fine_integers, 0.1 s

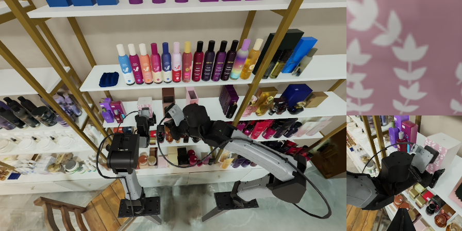R 253 88 254, 55 71 -43, 79 -61 0, 0. L 505 225 56, 99 0 -14, 0 -100 -1, 83. Camera -124 72 735, 66 -3 -75, -6 -100 -2
25284,8817,25428,-20835,-10277,-13148,0,50452,22484,5612,-23710,61,-20536,8313

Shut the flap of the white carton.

25383,8916,25296,-20855,-10271,-13134,0,50829,22862,4932,-22932,-244,-21333,6946
